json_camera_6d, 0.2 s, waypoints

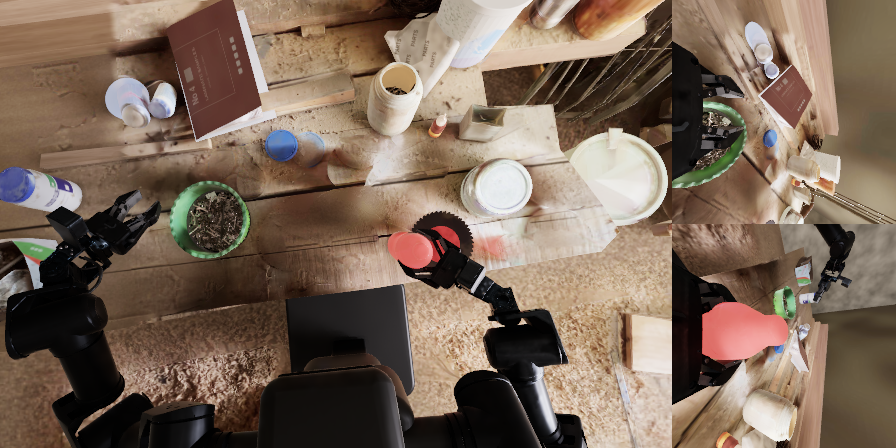R 167 52 744, -76 -47 45, 54 -84 4, 72. L -426 -49 739, 42 -71 57, 88 47 -6, 46. Camera 940, -4 -7 -100
{"right": {"position": [0.167, 0.052, 0.744], "rotation": [-0.357, -0.269, -0.895, 0.541, -0.840, 0.037], "gripper": 0.072}, "left": {"position": [-0.426, -0.049, 0.739], "rotation": [0.218, -0.526, -0.822, 0.883, 0.465, -0.064], "gripper": 0.046}}

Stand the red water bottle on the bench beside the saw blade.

{"right": {"position": [0.122, 0.056, 0.745], "rotation": [-0.356, -0.260, -0.897, 0.514, -0.857, 0.044], "gripper": 0.032}, "left": {"position": [-0.426, -0.050, 0.740], "rotation": [0.222, -0.536, -0.814, 0.885, 0.462, -0.063], "gripper": 0.046}}
